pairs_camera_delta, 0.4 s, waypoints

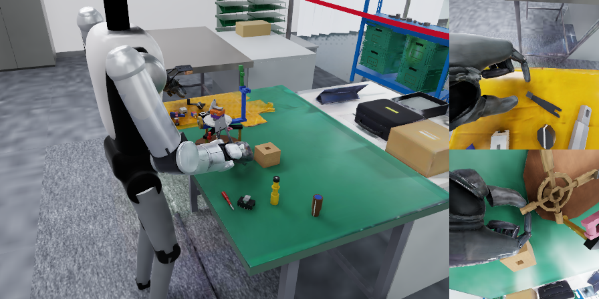R 30 13 1432, -28 36 89, 89 -24 38, 11, tips 61 135 57, 40 126 139, 26 99 68, 2 107 72, -20 113 68. L -212 -291 1890, 64 69 34, -9 51 -86, 35, tips 52 -123 93, 5 -135 149, -8 -97 68, -29 -99 69, -49 -97 67. Camera 768, 0 -86 -51

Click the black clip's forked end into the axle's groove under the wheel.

R: position x=-21 y=-17 z=+29 rotation rx=+0.1 ry=-0.1 rz=+0.1 grip=-11 thumb thumb_x=+0 thumb_y=+0 thumb_z=+0 middle middle_x=+0 middle_y=+0 middle_z=+0 ring ring_x=+0 ring_y=+0 ring_z=+0 | L: position x=+0 y=+0 z=+0 rotation rx=-0.1 ry=+0.0 rz=+0.0 grip=-1 thumb thumb_x=+0 thumb_y=+0 thumb_z=+0 index index_x=+0 index_y=-1 index_z=+0 little little_x=+0 little_y=+0 little_z=+0
